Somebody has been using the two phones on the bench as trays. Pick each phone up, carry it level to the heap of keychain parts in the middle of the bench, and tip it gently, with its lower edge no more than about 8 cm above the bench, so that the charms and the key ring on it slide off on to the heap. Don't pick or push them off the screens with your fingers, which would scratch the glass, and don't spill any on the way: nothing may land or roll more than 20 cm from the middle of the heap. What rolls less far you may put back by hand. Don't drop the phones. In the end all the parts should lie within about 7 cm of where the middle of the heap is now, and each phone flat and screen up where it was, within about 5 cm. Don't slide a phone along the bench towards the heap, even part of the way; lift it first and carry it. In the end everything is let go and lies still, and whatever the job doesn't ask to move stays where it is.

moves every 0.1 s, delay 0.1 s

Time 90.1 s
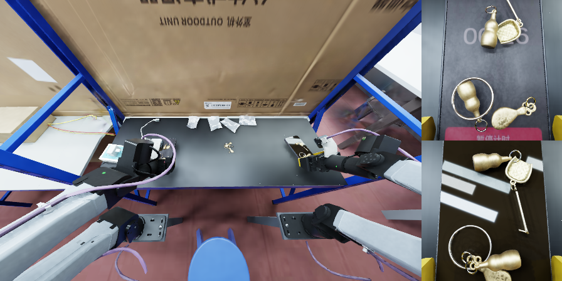C557 R614619310481581555595501530076 L452619303503581558600499497077

L503500501500501500490
L507500500500503500490
L517500498501507500490
L525501497501511500490
L536502495501516500490
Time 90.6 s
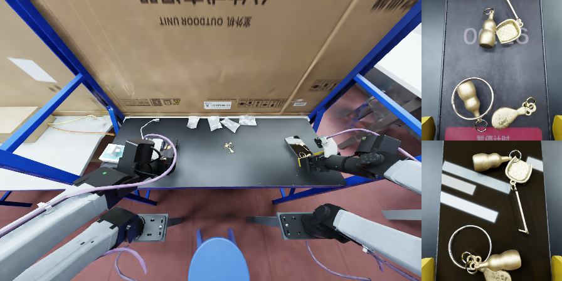C557 R614619310482582555595501530076 L456619302506581558600499491077

L540502495501518500490
L545503495501520500490
L547501496502521500490
L538499499502517499490
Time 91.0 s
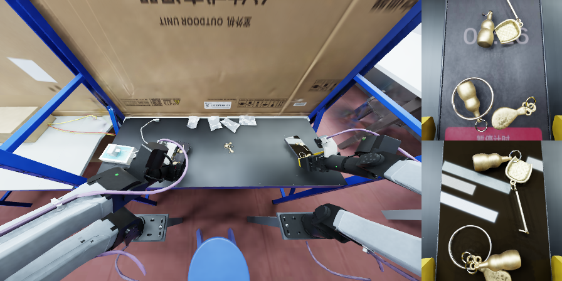C557 R614619310482581555595501530076 L470621299518582554594501467077

L540497500503517498490
L543498499503518498490
L539499498502516498490
L541499497502518498490
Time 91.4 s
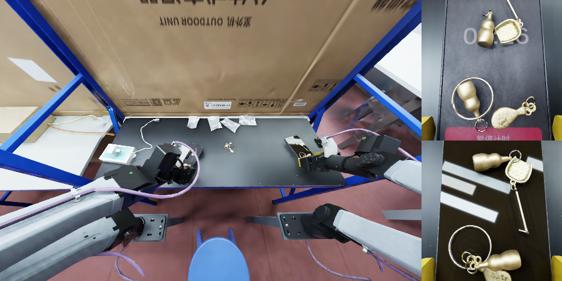C557 R614619310482581555595501530076 L480621298526582550588501453077

L543498497502519497490
L544499496502519498490
L543499495502519497490
L532498497501514498490
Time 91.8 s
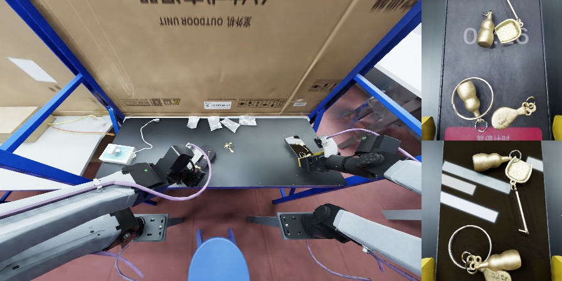C557 R614619310482581555595501530076 L492621297536582545577501437077

L524497498500511499490
L517495499497507502490
L511496498495505504490
L506499495492503507490
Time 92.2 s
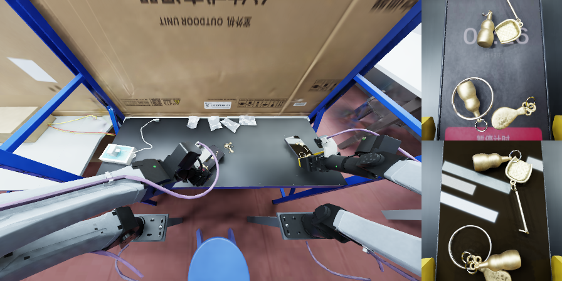C557 R614619310482581555595501530076 L497618299539581543574501433077

L501505492490502509490
L498510489489502509490
L496512488489502509490
L496512488490502508490
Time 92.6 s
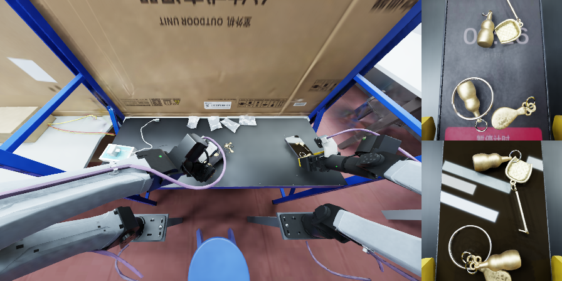C557 R614619310482581555595501530076 L499616300534586538573501432077

L496511489491502508490
L497510490492502507490
L497509490492502506490
L497508491492501506490
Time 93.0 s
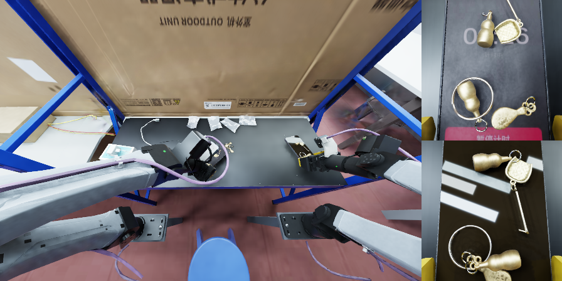C557 R614619310482581555595501530076 L499616300531588535573501432077

L497508491492501506490
L497507491493501506490
L497507490493501506490
L496508490492501506490
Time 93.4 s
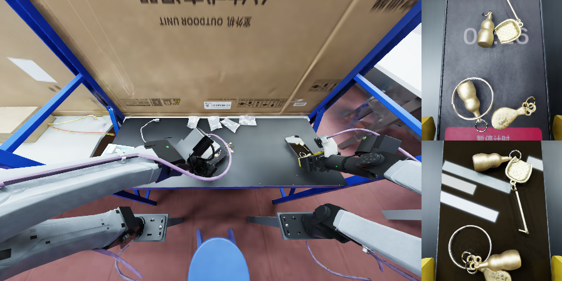C557 R614619310482581555595501530076 L499615300529590533573501432077

L496508490492501506490
L496508490492501506490
L496507489492501506490
L496507490492501506490
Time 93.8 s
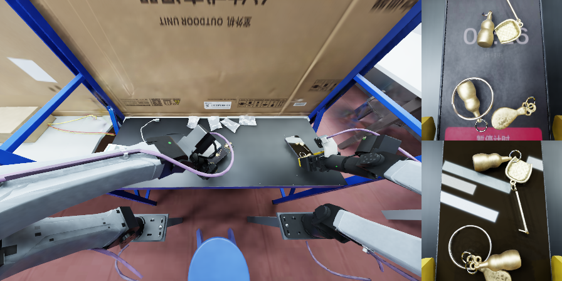C557 R614619310482581555595501530076 L500614300527591531573501432077

L496507490492501507490
L496507490491501507490
L495507489490501508490
L495507489490501508490
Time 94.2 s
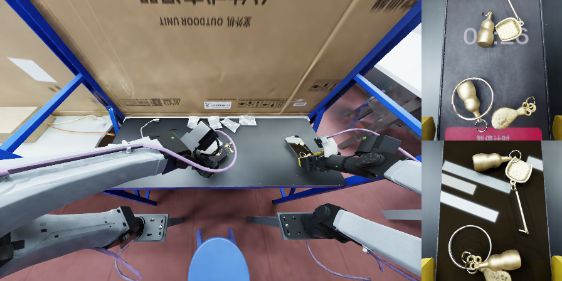C557 R614619310482581555595501530076 L501613301525593528573501431077

L495506489489501509490
L494506488489501509490
L494506488489501510490
L492509487490501508490
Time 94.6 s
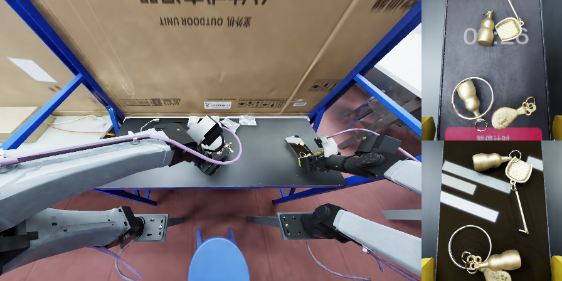C557 R614619310482581555595501530076 L502610302521595525573501431077

L491511486491501508490
L490512485492501507490
L491512486492501506490
L493511488493501505490
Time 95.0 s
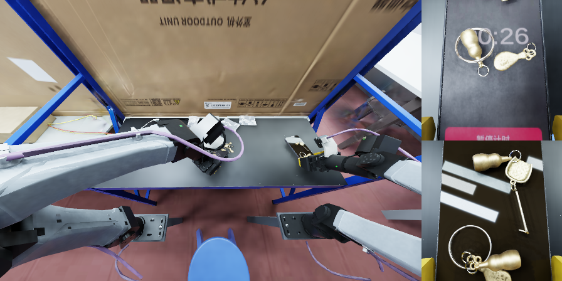C557 R614619310482581555595501530076 L501611301519596522573501431077

L494510488494501505490
L494509490494501504490
L495506492496501503490
L497504495497500502490
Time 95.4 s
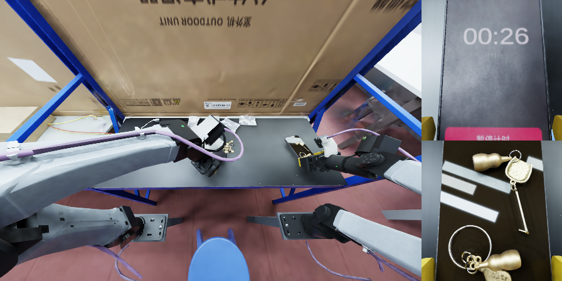C557 R614619310482581555595501530076 L500613300517597518572501431077

L499502497
L499501499
hold
hold
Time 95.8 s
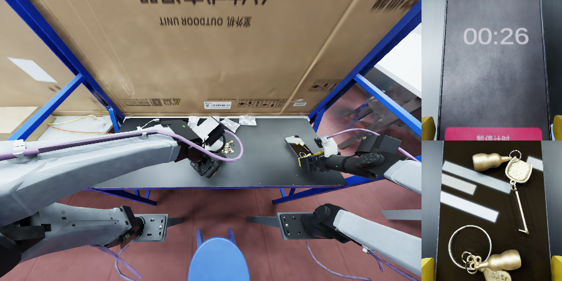C557 R614619310482581555595501530076 L499613299515597517572501431077

hold
R495501499 L498499501501499499490
R491501498500498501490 L495498501502497499490
R479502495500496501490 L487497501503494497490
R468502492499494501490 L479496502505491496490
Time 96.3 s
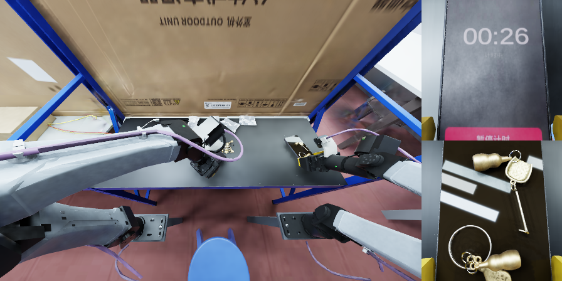C557 R612619310481581556595501531076 L499613299515597517572501431077

R459503489499493501490 L470498503506487495490
R457504488498493501490 L468499505508484494490
R463506487497495501490 L473501506508485494490
R464507486496496501490 L473503508509485494490
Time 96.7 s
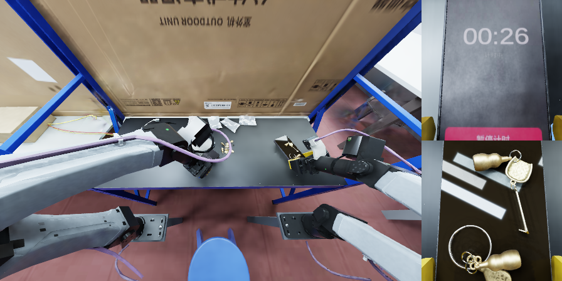C557 R598618307475579555590499543076 L490613298517596521580499440077

R464507486495497501490 L472504510511484494490
R461507485495497500490 L468505511512482494490
R475507488495500500490 L477503511511486496490
R477508488495501499490 L476503513512485497490
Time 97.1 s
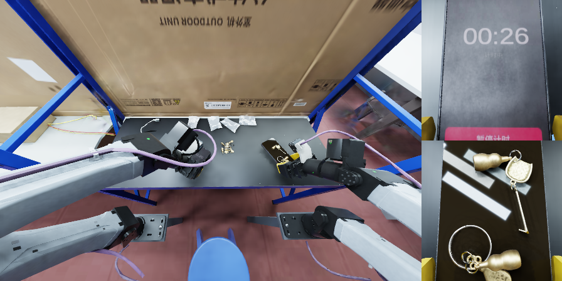C557 R583618304468579552585500552076 L482615298518594528587498451077

R476508489496501499490 L474504514513484497490
R465508488497497498490 L465505513514482496490
R477505493 L472503512512485497490
R479503498500502498490 L472502514513484498490
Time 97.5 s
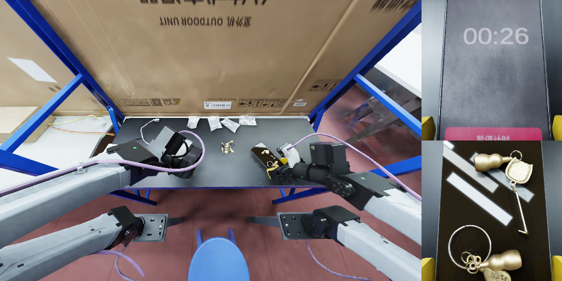C557 R572621298464582545581503558076 L473617299516592536593498463077

R476501501502502499490 L470503515514483498490
R471501500502500498490 L466504514514482498490
R470502500502499499490 L462505514515480498490
R472501503503501498490 L461504516517480498490
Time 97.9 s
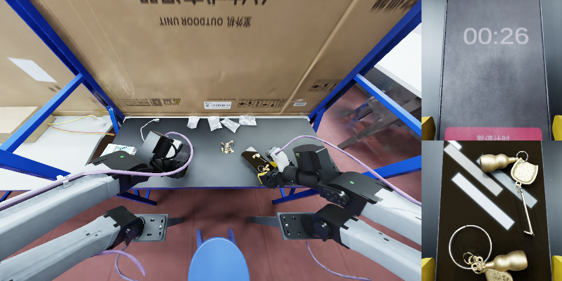C557 R562622295461583541577504564076 L465619299513590543597498475077

R477497507503502498490 L463503516517481499490
R482492511503503498490 L466501515516482500490
R490486516502505497490 L475500515515486500490
R493481519501505496490 L481501514513489500490
